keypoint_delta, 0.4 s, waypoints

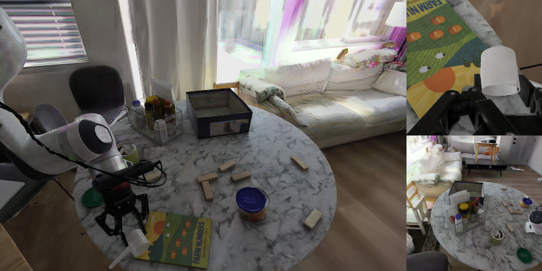R -176 529 278, 41 70 -58, -73 -14 -67, 45. Camera 565, 1 58 82, 100 -1 0

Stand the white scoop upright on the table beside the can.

R506452500452517493513527546
